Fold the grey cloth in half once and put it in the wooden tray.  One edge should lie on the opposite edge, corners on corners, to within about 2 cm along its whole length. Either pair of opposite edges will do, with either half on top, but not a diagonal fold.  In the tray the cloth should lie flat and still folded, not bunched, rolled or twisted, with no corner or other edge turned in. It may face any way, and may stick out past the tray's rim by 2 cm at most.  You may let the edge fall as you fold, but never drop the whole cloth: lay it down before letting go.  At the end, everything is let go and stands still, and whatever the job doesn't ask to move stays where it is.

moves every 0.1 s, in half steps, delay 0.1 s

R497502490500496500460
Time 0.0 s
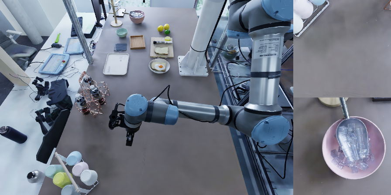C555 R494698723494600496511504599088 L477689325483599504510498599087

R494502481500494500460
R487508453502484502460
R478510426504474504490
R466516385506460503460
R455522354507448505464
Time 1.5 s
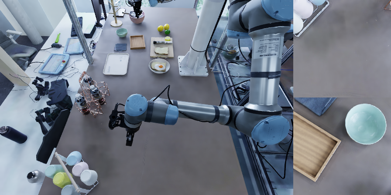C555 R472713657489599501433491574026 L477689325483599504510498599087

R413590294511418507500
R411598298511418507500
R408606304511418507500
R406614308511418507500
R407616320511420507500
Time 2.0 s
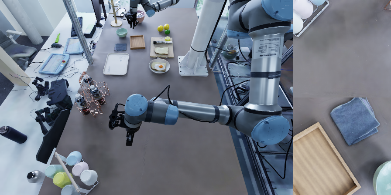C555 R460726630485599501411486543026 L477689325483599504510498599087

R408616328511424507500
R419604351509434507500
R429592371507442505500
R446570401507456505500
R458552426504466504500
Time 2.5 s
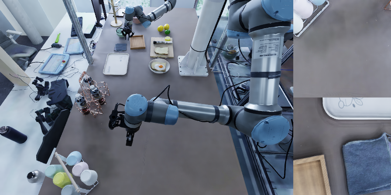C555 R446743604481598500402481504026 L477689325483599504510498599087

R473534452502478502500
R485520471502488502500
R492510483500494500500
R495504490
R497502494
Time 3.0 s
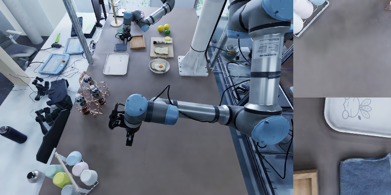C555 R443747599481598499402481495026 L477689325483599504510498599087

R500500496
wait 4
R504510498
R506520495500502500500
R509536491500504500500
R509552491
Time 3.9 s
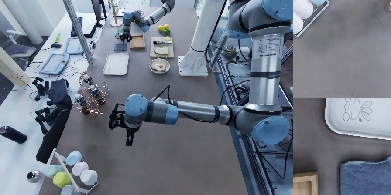C555 R444748598481598499402481495026 L477689325483599504510498599087

R507550491
R505544493
R504536498
R502530500
R500520500500502502474
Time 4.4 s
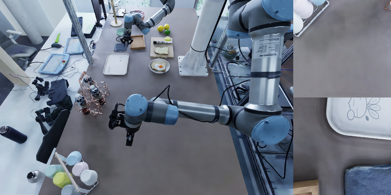C555 R445755597481598499402481496026 L477689325483599504510498599087

R500512500500502502474
R498508502500502502474
R498504502
R498502502502500500485
R500502502502500500491
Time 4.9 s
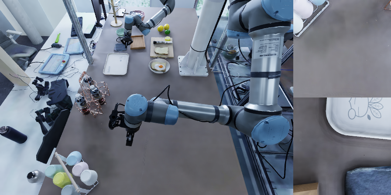C555 R445757596480598499402480497009 L477689325483599504510498599087

R500502504502500500491
R500502502500500500491
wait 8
R500492500
R500484500
R500460500500498500491
R500438500
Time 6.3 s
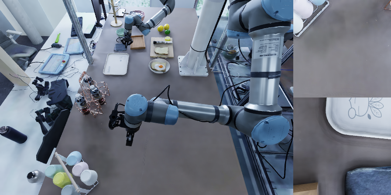C555 R445757597480598499402480497009 L477689325483599504510498599087

R507404505500494500491
R515380511500492500491
R532372519500492500491
R547372527500492500491
R564392538500492500491
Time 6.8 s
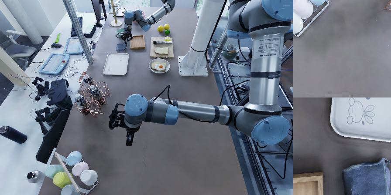C555 R447743598480598499402480494009 L477689325483599504510498599087

R579412548500492500491
R594438557498492500491
R605458562498492500491
R609474565498492500491
R611486565500492500491
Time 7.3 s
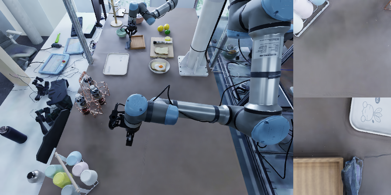C555 R459732605480598498402480490009 L477689325483599504510498599087

R613494563500492500491
R611498561500492500491
R606498558500494500491
R600498554498494500491
R581498542
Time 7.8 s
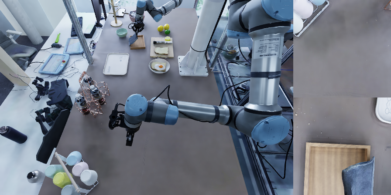C555 R475731615481598498403481486009 L477689325483599504510498599087

R562498534
R540498520
R523498512
R513496505
R506496499
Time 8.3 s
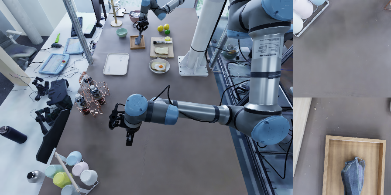C555 R484731620481598497403481485009 L477689325483599504510498599087

R504496498
R502496498
hold
hold
hold
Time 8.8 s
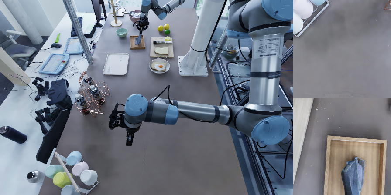C555 R485731620481598497403480485009 L477689325483599504510498599087

hold
hold
R502490500
R506480501
R510464501
R514452503
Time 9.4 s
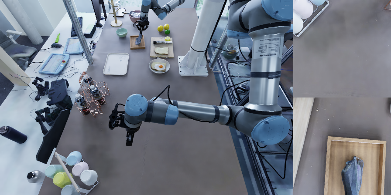C555 R485730620481598497403480485009 L477689325483599504510498599087

R513448505
R513448505
R504450504
R498452502
R486472501
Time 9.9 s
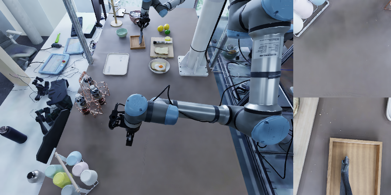C555 R486722620481598497403480485009 L477689325483599504510498599087

R474492499
R459522496
R447546495
R433556493
R423558492
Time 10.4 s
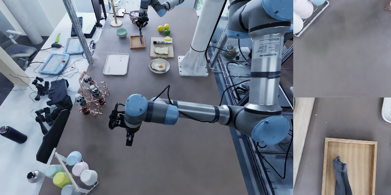C555 R481723619481598497403480485009 L477689325483599504510498599087

R415556493
R411554491
R417562492
R427570493
R458570498
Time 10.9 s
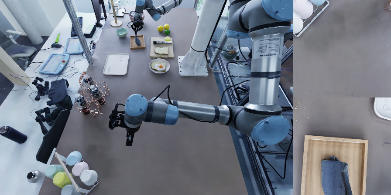C555 R469732618481598497403480485009 L477689325483599504510498599087

R486568501
R525558506
R555550507
R573548511
R586548511
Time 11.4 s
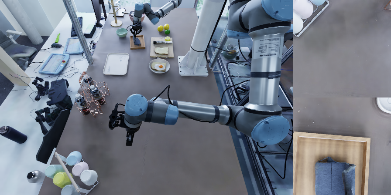C555 R469740618481598497403480485009 L477689325483599504510498599087

R575550508
R565554507
R549550507
R537548504
R522534504
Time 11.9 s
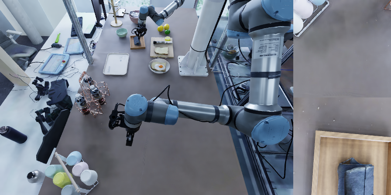C555 R480748619481598496403480485009 L477689325483599504510498599087

R515526505
R506516503
R504510504
R502506502
R502504502
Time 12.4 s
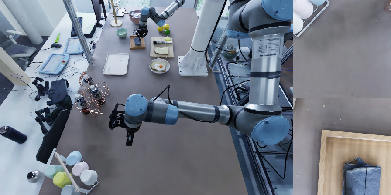C555 R482751619481598496403480485009 L477689325483599504510498599087

hold
hold
hold
hold
R500500500500500500516
R500500500500500500516
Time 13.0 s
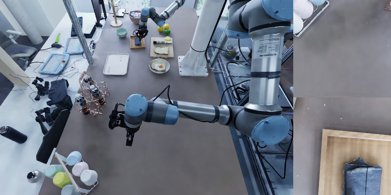C555 R482751619481598497403480485009 L477689325483599504510498599087

R500500500500500500516
R500500500500500500516
R500500500500500500511
hold
hold
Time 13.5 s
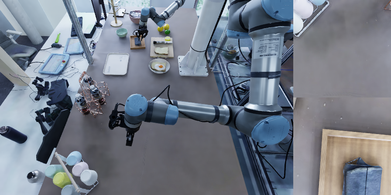C555 R482751619481598497403480485025 L477689325483599504510498599087

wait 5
R500488500
R500478500
R498448504
R497418508
R497388530
R499366550
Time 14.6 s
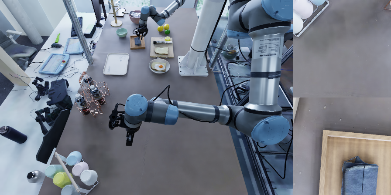C555 R482747620481598497403481485025 L477689325483599504510498599087

R501368568
R504374578
R503402570
R504424558
R502450538
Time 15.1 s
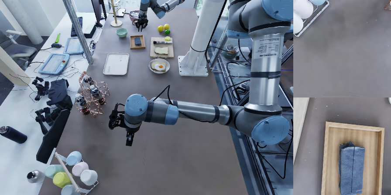C555 R482729629481598497403481485025 L477689325483599504510498599087

R500470522
R501482512
R501490506
R500494502
R500496502
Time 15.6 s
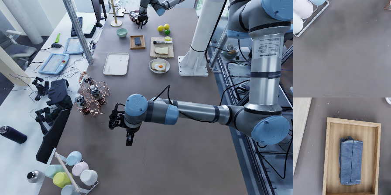C555 R482724633481598497403481485025 L477689325483599504510498599087

hold
hold
hold
hold
hold
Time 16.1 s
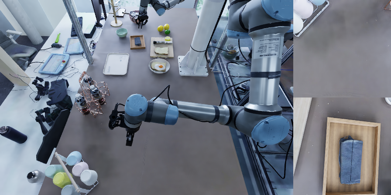C555 R482724633481598497403480485025 L477689325483599504510498599087

hold
hold
hold
hold
hold
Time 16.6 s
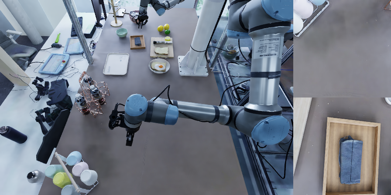C555 R482724633481598497403480485025 L477689325483599504510498599087

hold
hold
hold
hold
hold
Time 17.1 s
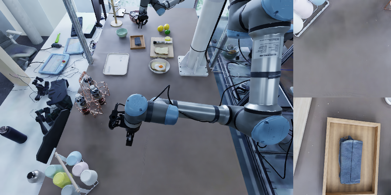C555 R482724633481598497403480485025 L477689325483599504510498599087

done
